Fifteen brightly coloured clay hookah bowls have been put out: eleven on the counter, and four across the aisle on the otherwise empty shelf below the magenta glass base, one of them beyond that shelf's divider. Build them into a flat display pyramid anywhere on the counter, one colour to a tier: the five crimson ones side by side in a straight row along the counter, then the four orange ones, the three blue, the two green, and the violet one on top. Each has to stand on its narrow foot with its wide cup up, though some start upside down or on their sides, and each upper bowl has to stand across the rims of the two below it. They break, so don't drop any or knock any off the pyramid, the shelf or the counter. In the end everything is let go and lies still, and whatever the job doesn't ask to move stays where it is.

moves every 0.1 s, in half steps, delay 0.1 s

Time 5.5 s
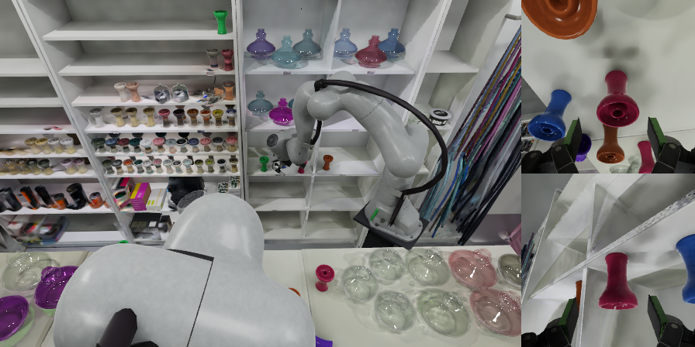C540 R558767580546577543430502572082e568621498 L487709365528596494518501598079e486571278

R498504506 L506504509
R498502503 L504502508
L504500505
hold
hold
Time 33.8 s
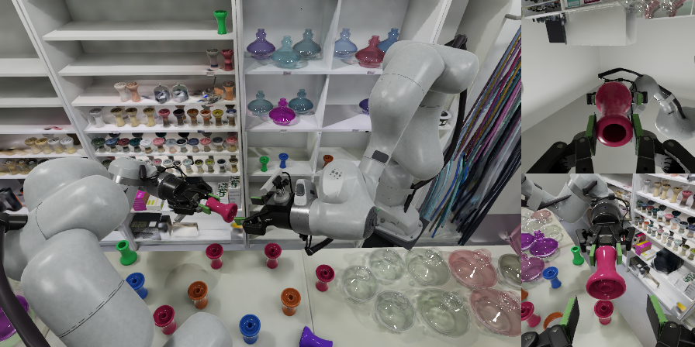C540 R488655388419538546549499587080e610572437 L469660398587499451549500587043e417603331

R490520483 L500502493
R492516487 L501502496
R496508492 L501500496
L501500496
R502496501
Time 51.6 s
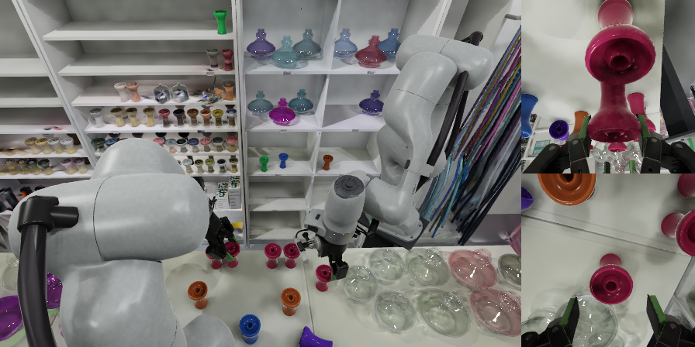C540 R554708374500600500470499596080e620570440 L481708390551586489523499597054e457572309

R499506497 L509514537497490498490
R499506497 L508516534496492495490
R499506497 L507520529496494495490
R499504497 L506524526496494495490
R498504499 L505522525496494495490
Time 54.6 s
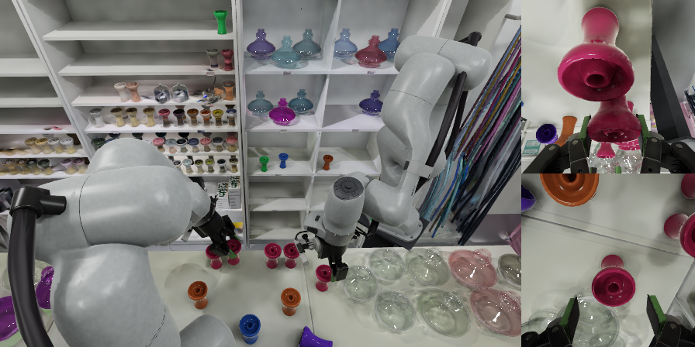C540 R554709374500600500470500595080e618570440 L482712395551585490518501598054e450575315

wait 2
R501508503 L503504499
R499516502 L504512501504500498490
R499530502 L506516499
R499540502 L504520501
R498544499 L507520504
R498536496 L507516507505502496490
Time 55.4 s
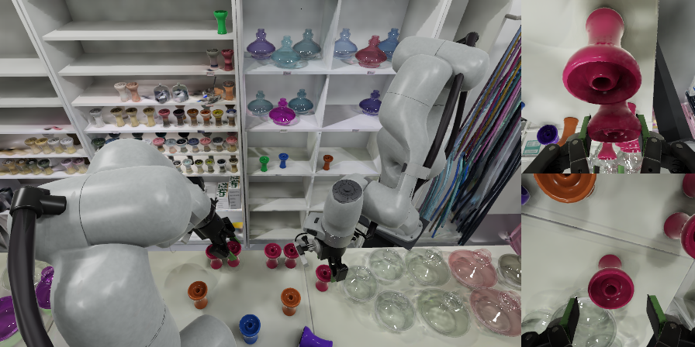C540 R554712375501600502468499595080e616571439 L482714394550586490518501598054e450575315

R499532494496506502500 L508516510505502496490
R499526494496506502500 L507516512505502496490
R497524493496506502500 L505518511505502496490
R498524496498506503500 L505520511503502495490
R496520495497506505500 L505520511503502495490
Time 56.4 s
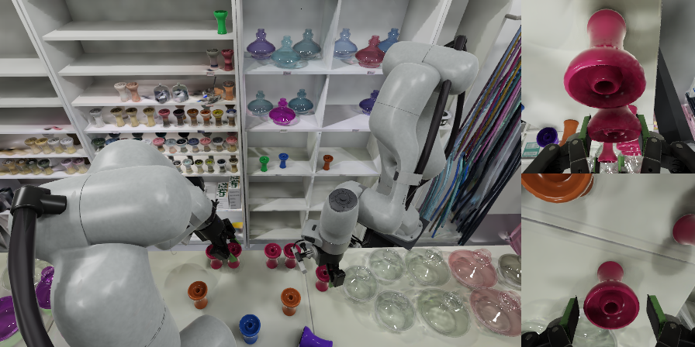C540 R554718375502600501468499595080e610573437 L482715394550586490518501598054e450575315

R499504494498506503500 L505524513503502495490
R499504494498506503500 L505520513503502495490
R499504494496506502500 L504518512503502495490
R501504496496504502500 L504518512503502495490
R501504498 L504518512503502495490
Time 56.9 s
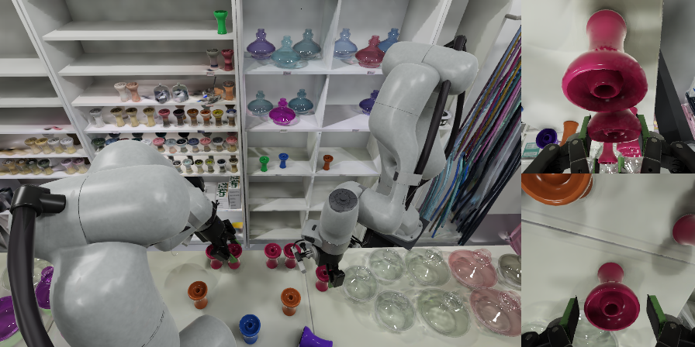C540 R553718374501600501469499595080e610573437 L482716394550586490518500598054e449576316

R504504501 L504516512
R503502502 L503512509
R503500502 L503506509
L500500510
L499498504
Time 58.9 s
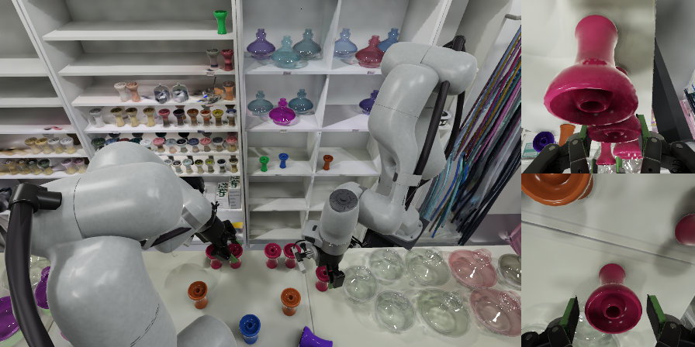C540 R554719374501600500470500595080e609573437 L483718396552585491519499598054e446578319

R502496501500500500460 L499498497500500500526
R502496501500500500460 L499498497500500500526
R502496501500500500460 L499496497500500500518
R502498501500500500460 L494488498500500500506
R502498501500500500460 L488480499
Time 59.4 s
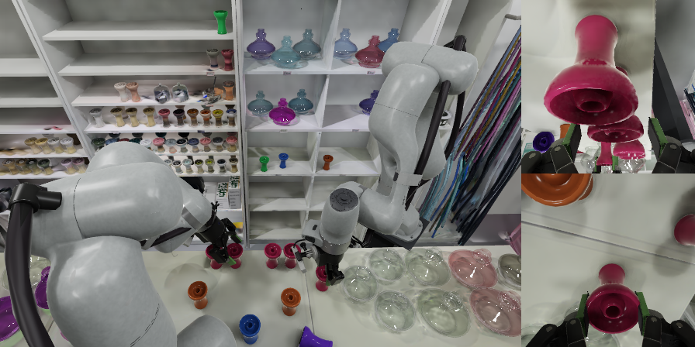C540 R554719374500600500470500595054e610573437 L483718396552585491519499598080e447578318

R498484499500500500460 L480468501
R498470499 L473458504
R484458499 L453454502499502497500
R470448501501498503490 L438454502499506497500
R445448503 L420464497499508494500
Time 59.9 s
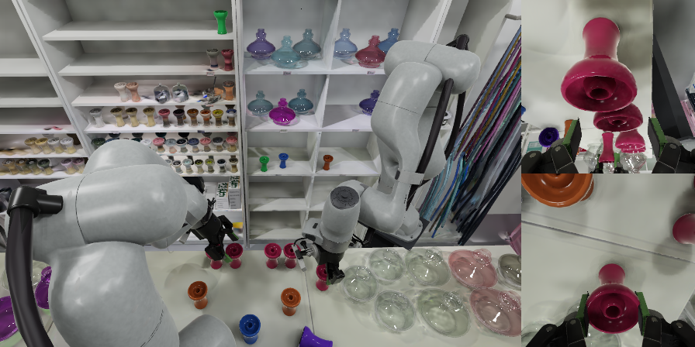C540 R553716374500600499471501596054e611572437 L479713395552585490520499598080e449576315

R426452503499498504490 L411472495498510492500
R412460501 L407480490498510492500
R404468503501498503490 L410486487500510490500
R398476504501498503490 L414486480498512492500
R396484504 L419486474500512493500
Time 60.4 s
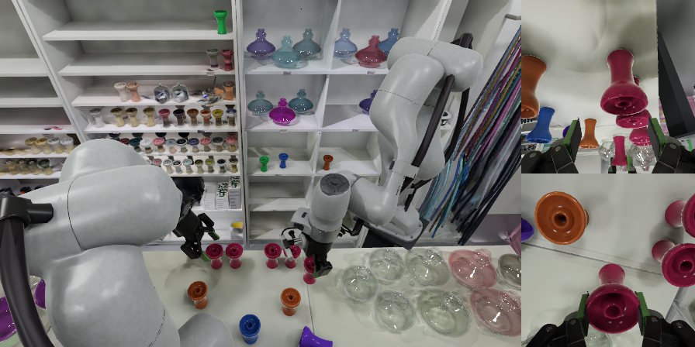C540 R539707375495600497472501596054e613571440 L461708391553584485527500596080e447575312

R393496505503496502490 L433484460499514497500
R390506502503496502490 L445480446502514501500
R387516503 L463480429503516507500
R384520503502496501490 L475482415503518509500
R382524507 L487488402503522509500
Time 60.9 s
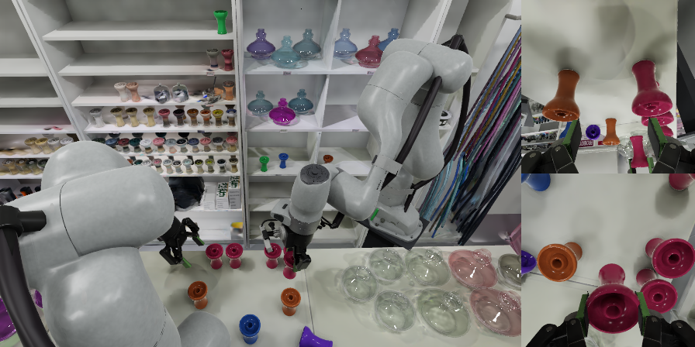C540 R523703377491599496473502596054e607573440 L451706382552583481536499593080e448574308

R382526510503498499490 L493496393502522508500
R384528518 L498504400501522506500
R388530526506500499490 L503510410502520504500
R397534541506500495490 L506516431501516503500
R408536554508502491490 L508520452502512501500
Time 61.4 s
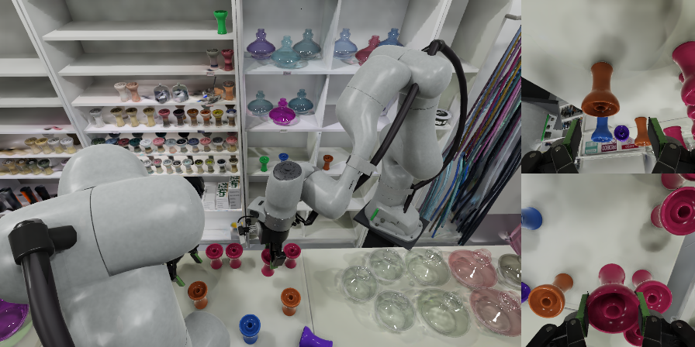C540 R506704380490599495475503597054e597577440 L451706366546585474549500587080e458570302

R431534545508500491490 L506516473502508501500
R447534546508500488490 L505514486502506501500
R462534545508500488490 L502514497
R470532545506500487490 L503514499
R474530535507500490490 L503512502
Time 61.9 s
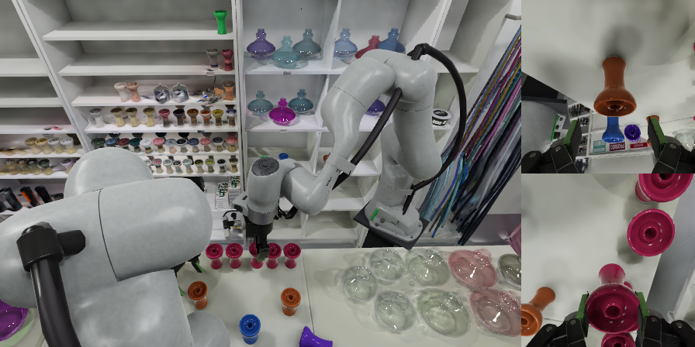C540 R500706388494600497477502597054e591579441 L452708362546584472551501586080e460570301

R477530530504500491490 L502512504
R479532524504500491490 L502510504
R480534523504500491490 L499510504
R481534521504500491490 L501510503
R480532515503500492490 L501508503
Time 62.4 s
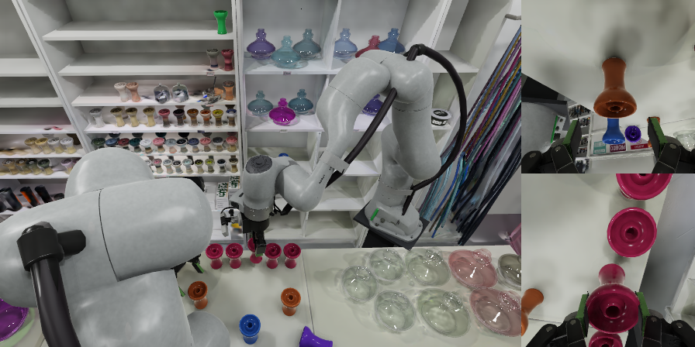C540 R499708394497600499479501598055e590580442 L452708362545585472551501586080e460570301

R480534511503500492490 L502506501
R481536507502498494490
R482538505502498494490
R482536505502498494490
R481532504
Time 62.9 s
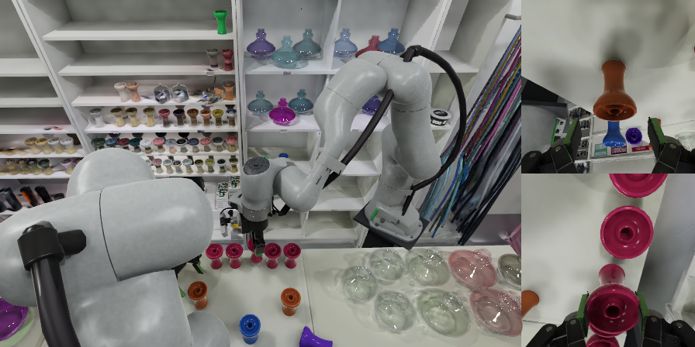C540 R499710395499600499480501598055e588581442 L452709362544585473552500585080e460570301

R479526505
R479524503
R481522504
R483522503
R489518502
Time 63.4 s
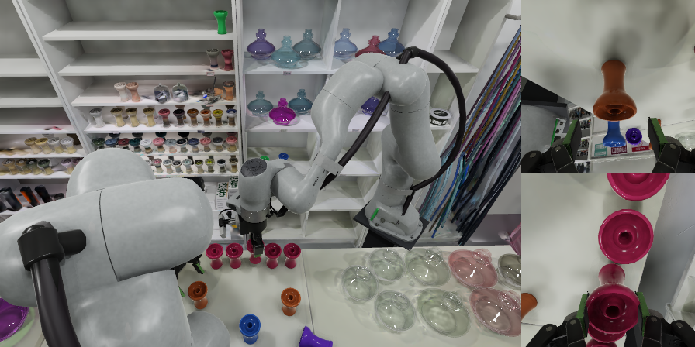C540 R497712395500600499480501598055e586582442 L452709362544585473552500585080e460570301

R493510500
hold
R503494499
R504492501
R506492502
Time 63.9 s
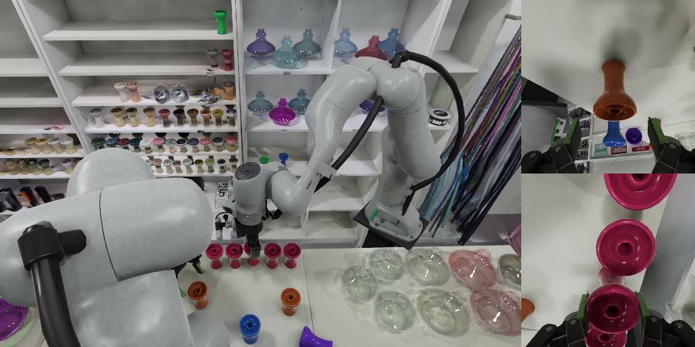C540 R496714395502600499480502598055e583584442 L452709362544585473552500585080e460570301

R505494503
R503494507
R504494508
R503494507
R504494505
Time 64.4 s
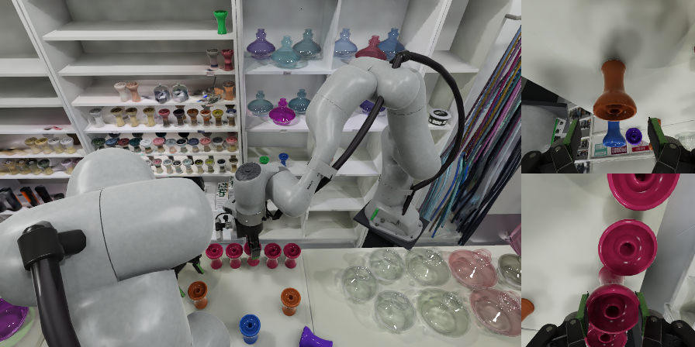C540 R496714395501600499479501598055e583584441 L452709362544585472552500585080e460570301

R505496503
R506498502
R506500502
R506502502
hold
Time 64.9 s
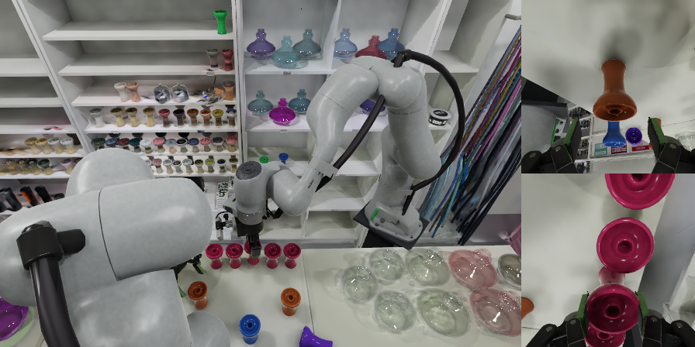C540 R496713396501600500479501598055e584584442 L452709362545585472552500585080e460570301

hold
hold
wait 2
R497506498 L503506499
R497512498501500503490 L507512497
R497518498 L513526495
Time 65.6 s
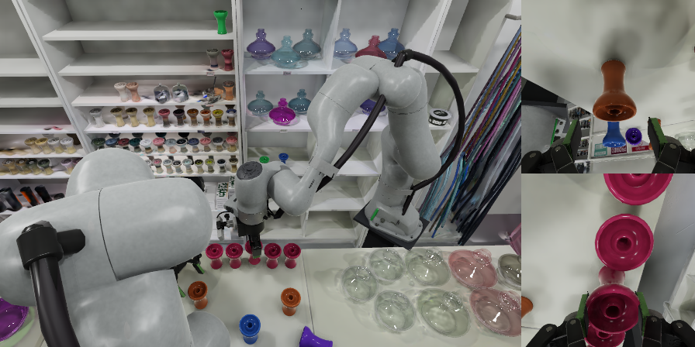C540 R497714396501600500479500598055e584583442 L452709362544585473552500585080e459570301

R495520497502500504490 L520534489
R493522496 L522538486
R493518496 L520530485
R492518494 L519524486
R491520496 L516520487
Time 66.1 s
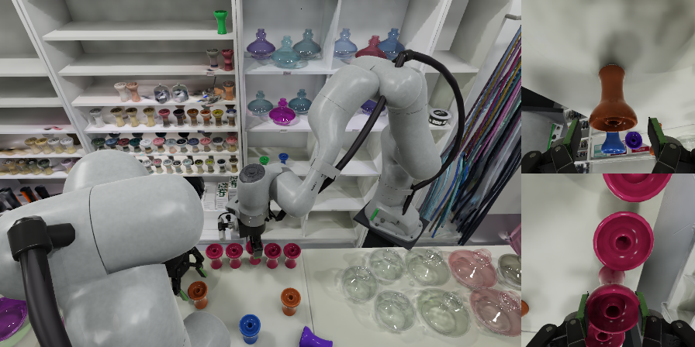C540 R497715396500600502479498598055e584583441 L454714361545585473552500585080e456571303

R489520495 L515520488
R490522493 L516520487
R490524493 L515518488
R490528493 L513514487
R488530492 L511510491
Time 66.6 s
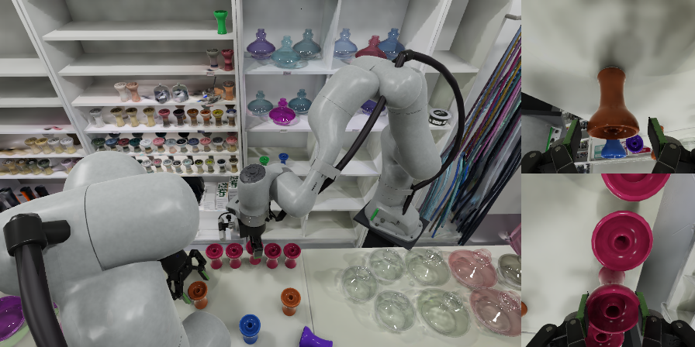C540 R497715397500600502479498598055e584583441 L455717361545585473552499585080e455571304

R488530492 L508508491
R490528490 L508506491
R490524490 L508504491
R488522489 L508504491
R487520491 L507504493
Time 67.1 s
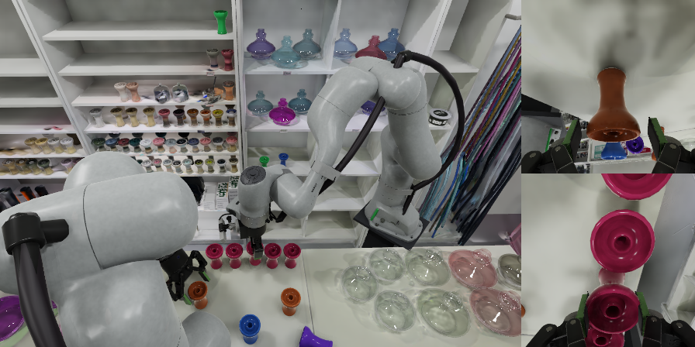C540 R497717397500600502479498598055e584584441 L456718360545585473553499585080e455571305

R487520491 L505500496
R488518492
R490514493
R491506496
R491500496
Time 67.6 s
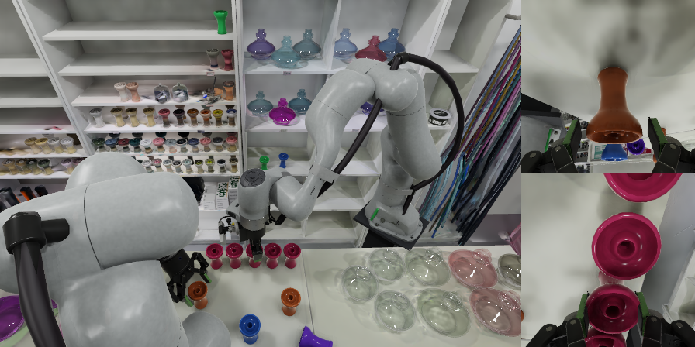C540 R497719396499600501479499598055e582585441 L457718359545585472552500585080e455571305

R497498498
hold
hold
R503498502
R503498502
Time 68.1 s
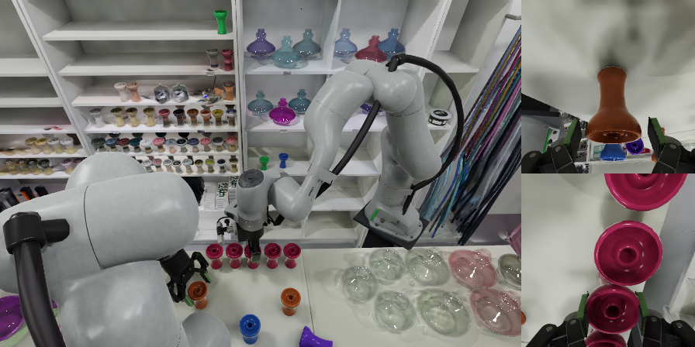C540 R495719395499600501479499598055e581586440 L457718360545585472552500586080e455571305

R503498502
R503498502
R503498502
R503498502 L501500496
R503498502 L501502496
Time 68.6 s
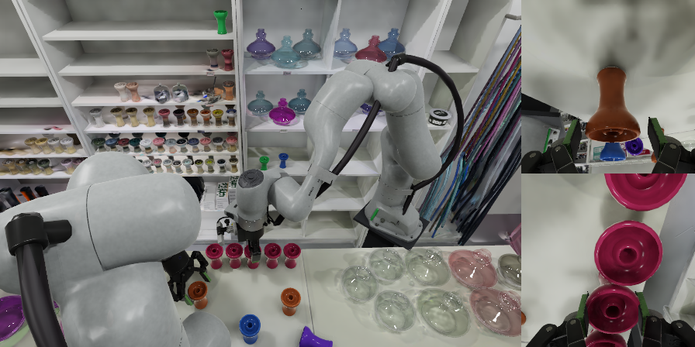C540 R495719395499600501479499598055e581586440 L457718360544585473552500586080e456571304

R503498502 L501502496
R503498502
hold
hold
hold
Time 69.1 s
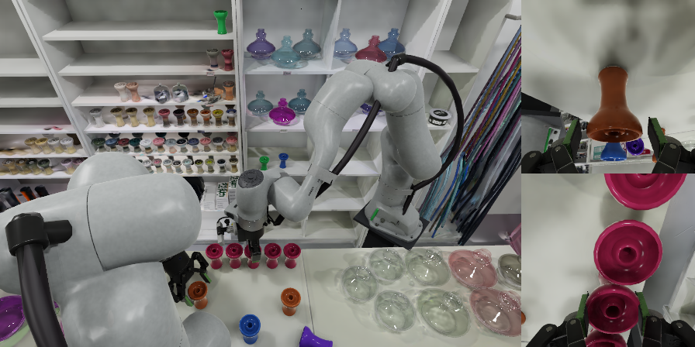C540 R496719396500600501479499598055e581586440 L457718359544585473552501586080e456571304

R502498501500500500526 L500500500501500498460
R502498501500500500526 L500498500501500498460
R502498501500500500526 L500498500501500498460
R502498501500500500520 L498498499501500498460
R500486500500500500507 L497498501501500498460
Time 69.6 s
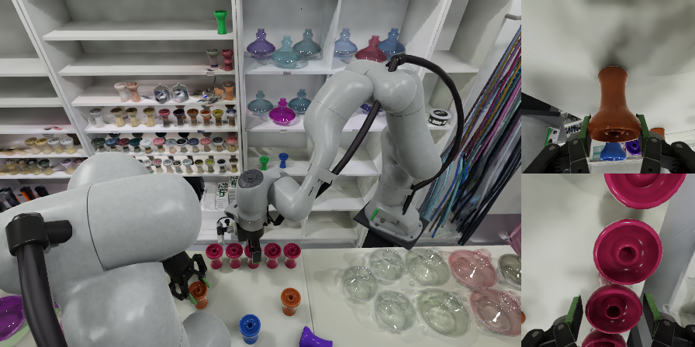C540 R496719396500600501479499598077e581586440 L457718359545585473552500586054e456571304

R500476500 L497498501501500498460
R504460498 L497486501500500500460
R506448495 L497472501
R522444479497504501500 L500448507
R536446461497508501500 L500426517500498500490
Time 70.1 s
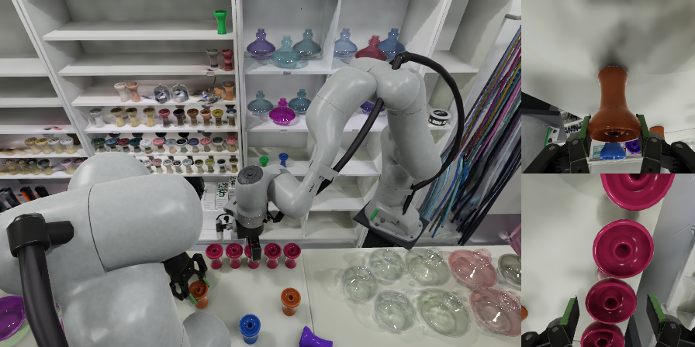C540 R495715396499600502479497598080e584584441 L457717359545585473552500586054e457571303

R554452445497510498500 L505416535500494500490
R568458435495512497500 L508412552498494499490
R576464431495512497500 L514416561498492499490
R576466431495512497500 L520420567497490498490
R574468430494512498500 L525426570494488498490
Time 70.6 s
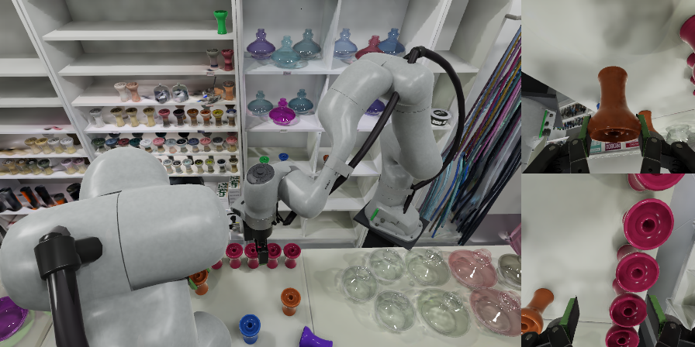C540 R502706386499600503484496599080e590580439 L458703365547585475549498587054e465569299

R571472427494510498500 L529428571494488498490
R569482423492510497500 L536436575494488498490
R567492420492508497500 L541444579496488499490
R563504417493508496500 L543456582496488502490
R559512419493508496500 L545466584496490502490
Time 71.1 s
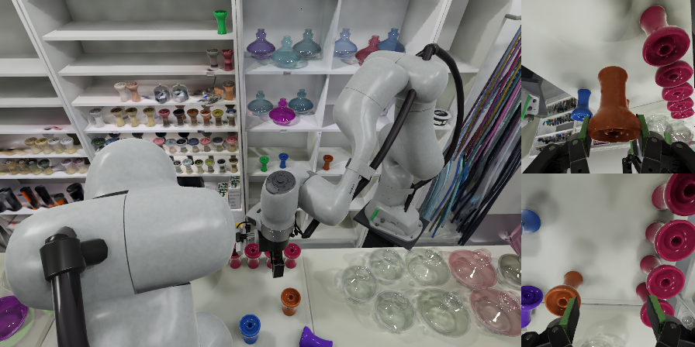C540 R513702372498600503489497599080e595578436 L464692377549584477544498590054e467569298

R545512441495506497500 L536478565496492499490
R539518447495506497500 L533486566495492497490
R530522453495506497500 L528494562495492497490
R527526453495504497500 L527498564496490495490
R520526460495504497500 L520502557496492495490
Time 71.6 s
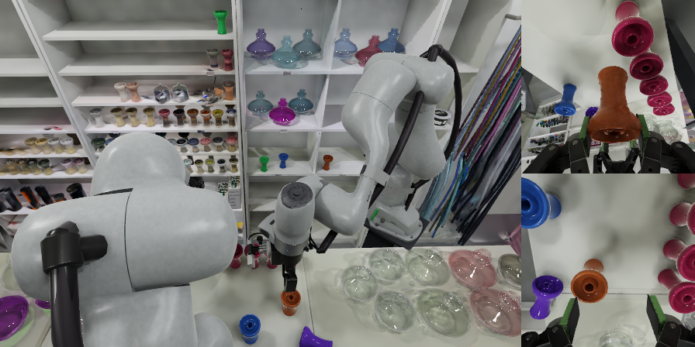C540 R521702362498600502492497600080e596578434 L470687385547586479542500591054e467570299

R516528462495502497500 L517506553495492497490
R510528463495502497500 L515508549495492497490
R508528464495502497500 L513510548497494498490
R506526463494502498500 L510510546497494498490
R502524465494502498500 L507510539496494499490
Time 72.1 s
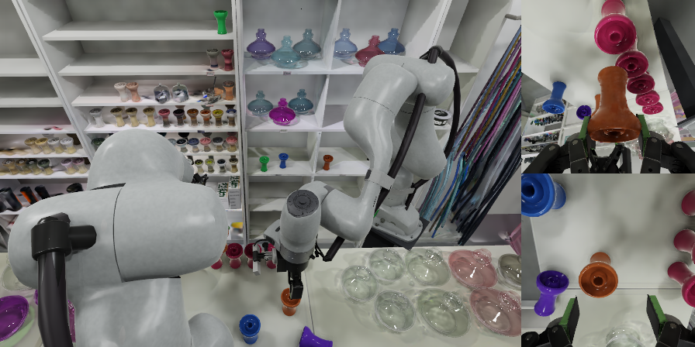C540 R524704359500600503493497600080e596579432 L473687390548585480540499592054e464570302

R497526469494502498500 L504516534496496499490
R496530471493502500500 L501520530
R493532471493502500500 L500524529
R494530474494502501500 L498522525
R494524477 L496518524
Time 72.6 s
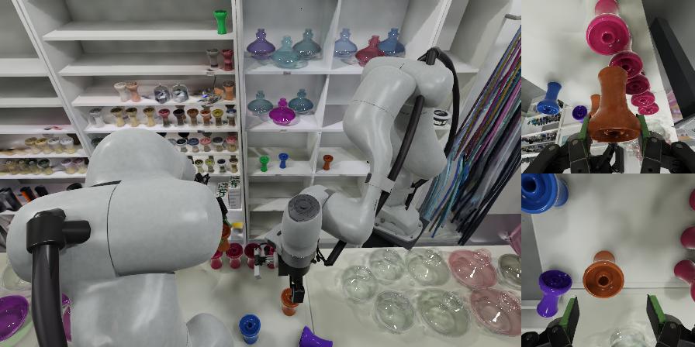C540 R525706357500600502495498600080e595580431 L475688392549585481539498592054e462570303

R493520478 L494514523
R490516479 L494512523
R489516480 L494512523
R489516480 L494512523
R492514483 L497510519
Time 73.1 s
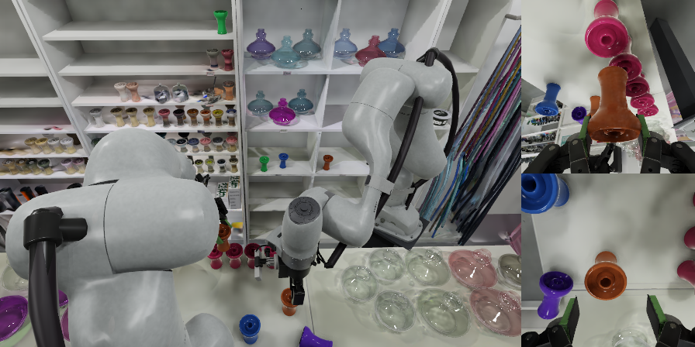C540 R525707356500600502495498600080e594580431 L474689393548585481538499592054e461571304

R495512487 L500510514
R497506491 L500508507
R498500496 L502506501
hold
R502496501 L501498496
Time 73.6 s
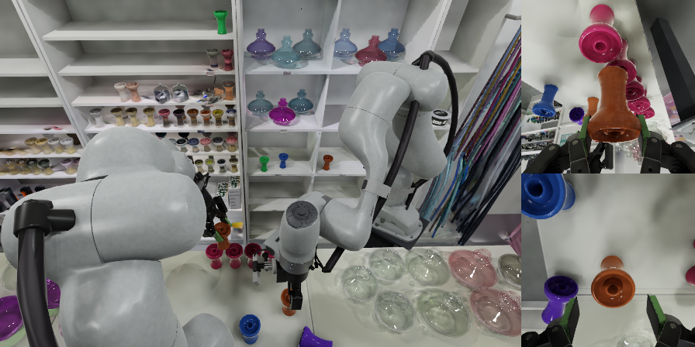C540 R524709354500600500495500600080e592582430 L474691396549584479538501593054e456572308

R503496502 L498496496
R504496505 L498496496
R504496505 L499496494
R503496507 L499496494
R503496507 L499496494
R503496507 L496496495
R503496507 L496496495
R503496507 L497498493
R503496507 L497498493
R503496507 L500500493
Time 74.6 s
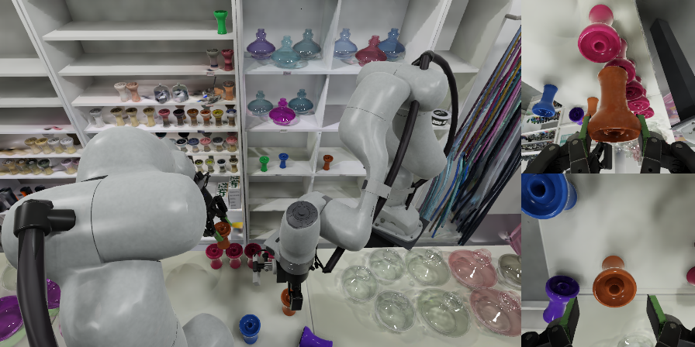C540 R524709354500600500495500600080e592582430 L474690396549585480538500593054e457572308

R503498507 L500502493
R503498507 L502502494
R501498506 L501502496
R502498504
hold
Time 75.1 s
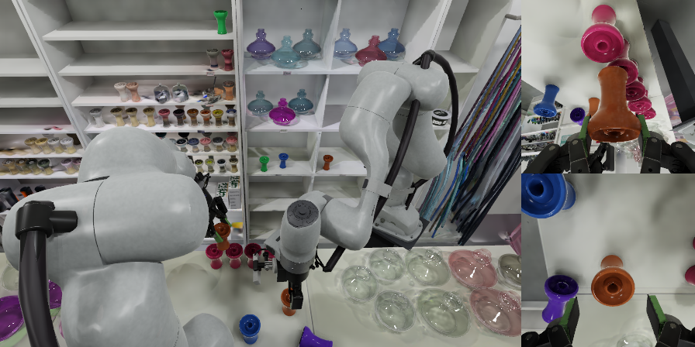C540 R524709354500600500495500600080e592581430 L474691395548585479538501592054e457572307

hold
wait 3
R501510498 L502506501
R501518498 L502512501
R500532500 L501518498501498498490
R497542498 L502520501
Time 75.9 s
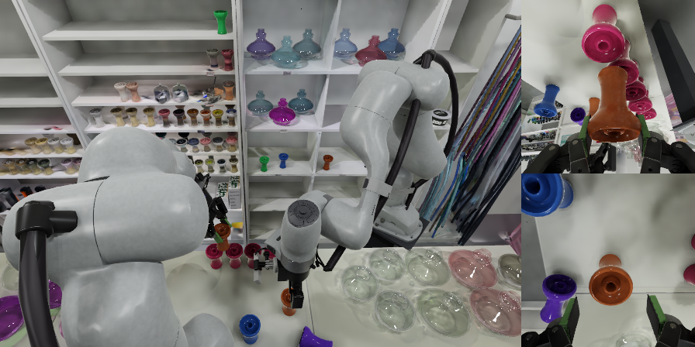C540 R525709355500600501495499600080e593581430 L474691395548585479538501592054e457572307

R495548494 L501522503
R490542490 L501518506
R488542489 L502516508
R486540488 L503516509
R486540488 L502516511
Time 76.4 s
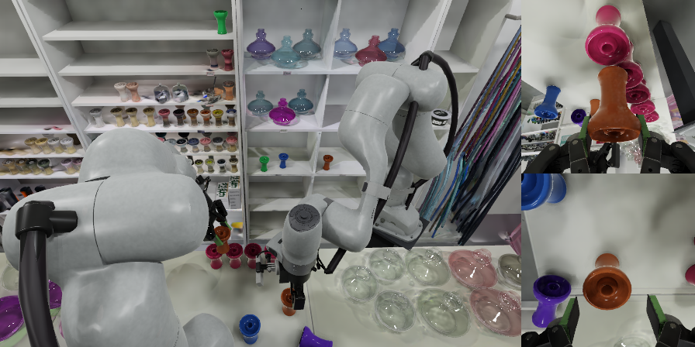C540 R526714356500600502495498600080e591582429 L474693393548585479537502593054e457572307

R486540488 L502518511
R486538488 L502520511
R486534488 L505522511
R487530487 L505524511
R487524487 L505524511503502495490
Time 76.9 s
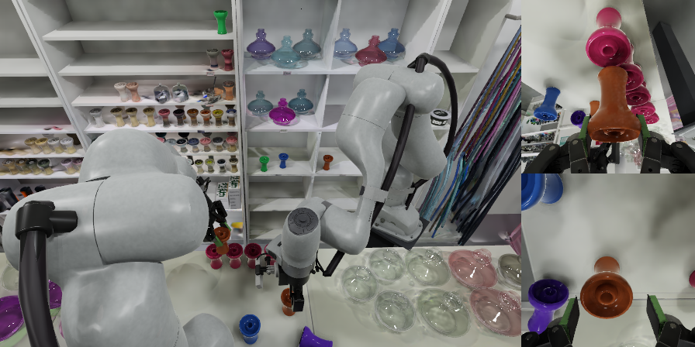C540 R526717356501600501495499600080e590583429 L474694393548586480537502593054e457572307

R487522487 L505522513503502495490
R487520487 L505518513503502495490
R487520487 L505518513503502495490
R489518488 L507516514503502495490
R492514490 L507516514503502495490
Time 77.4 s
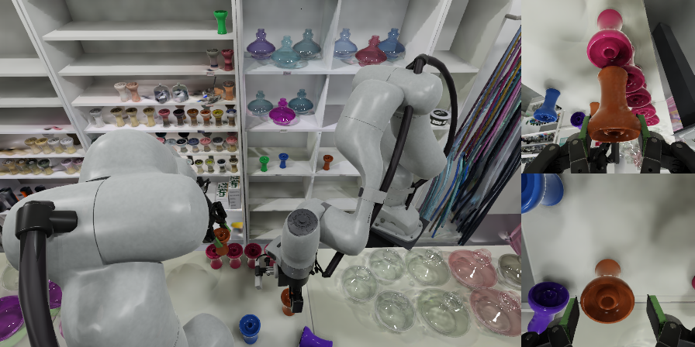C540 R526718356500600501495499600080e589584429 L473695393547586480537501593054e457572307

R494508491 L507514512502502494490
R496500492 L506510509
R496496495 L504504508
R498494499 L502498508
R501496503 L499498504
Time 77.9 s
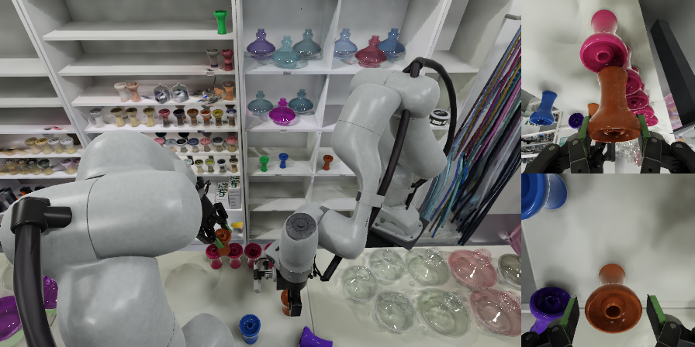C540 R525720354500600500495500600080e587585427 L474697394549585480537500593054e455573309

R502498504
R502498504
R502498504
R502498504
R502498504
R502498504
R502498504
R502498504
R502498504
hold
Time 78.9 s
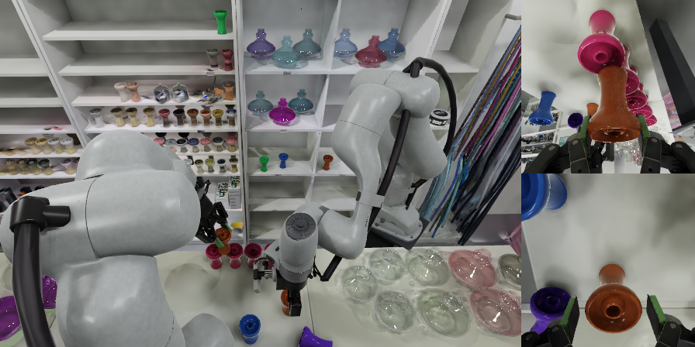C540 R525720355500600500495500600080e587585427 L474697395550585481537499593054e454573309

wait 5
R502496501500500500460 L499498497500500500526
R502496501500500500460 L499498497500500500526
R502496501500500500460 L499498497500500500526
R502496501500500500460 L499498497500500500518
R500496500500500500460 L494490498500500500507
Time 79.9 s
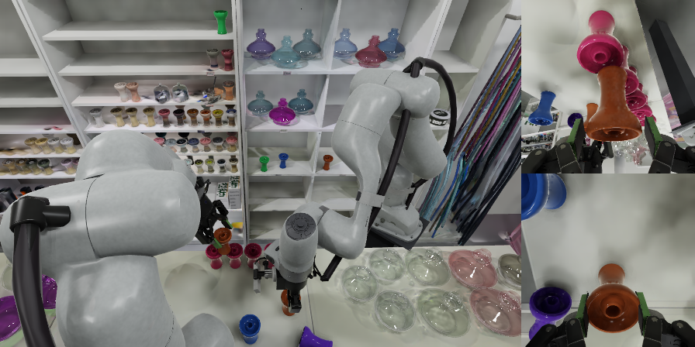C540 R525720355500600500495500600055e587585427 L474696395550585481537499593077e454573309

R500496500500500500460 L490482500
R500482500500500500460 L481470504
R500470500 L475462505
R498448511500506500490 L456458494501502506500
R497432519497512501490 L440458481502504508500
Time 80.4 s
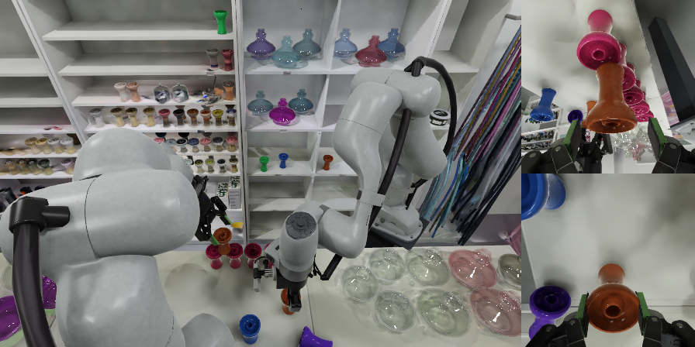C540 R524718355500600501495499600055e589584428 L473693397551584480538499593080e454573309

R495424533497516501490 L424468463503506509500
R496422545496520499490 L416478450505506511500
R500428560496520499490 L412490440503506509500
R502436569496518499490 L415502433502506511500
R504446575494514501490 L420508426502506511500
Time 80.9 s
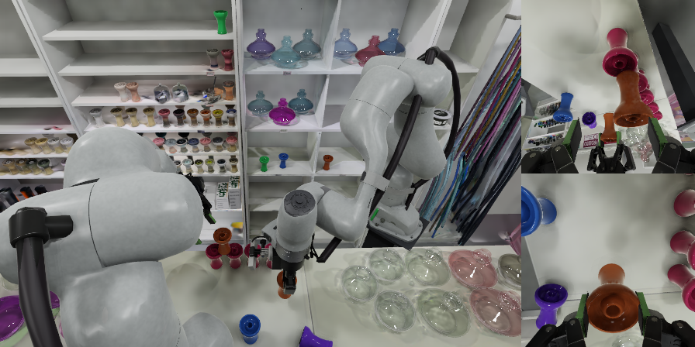C540 R521705363497600502504498600055e596579433 L459688392547586480541499591080e456571305

R507454579494512501490 L421512424503506509500
R509460579493508500490 L422512423503506509500
R510464577494506498490 L422512423503504509500
R509466572494506498490 L423512421502506508500
R509470564494504498490 L425512422502506508500
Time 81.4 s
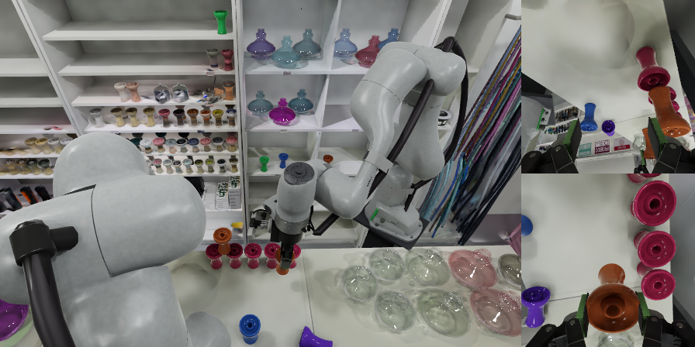C540 R520697378496600503512498599055e605573439 L444690382544587479545498589080e458570302

R509474554493504500490 L429516420502506508500
R509476547493502500490 L431518420502506508500
R508480542494502498490 L435522417503506509500
R507480536494500498490 L435524417504506512500
R506484531494500498490 L434526419505504513500
